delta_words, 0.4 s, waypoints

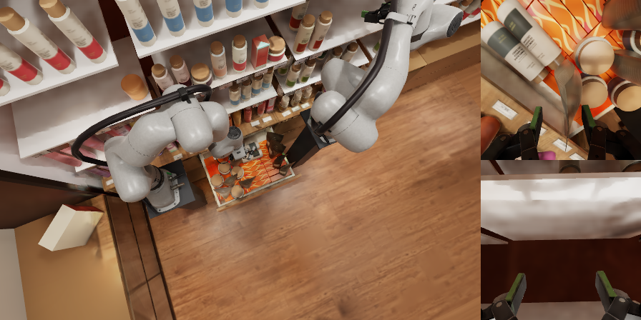R 549 727 838, -33 53 78, -92 1 -39, 91. L -40 1274 370, -1 100 1, -34 0 -94, 56. Camera 1120, 0 97 25, 100 1 0

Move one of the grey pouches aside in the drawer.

L right 2 down 3 near 2 ccw 1 open 1
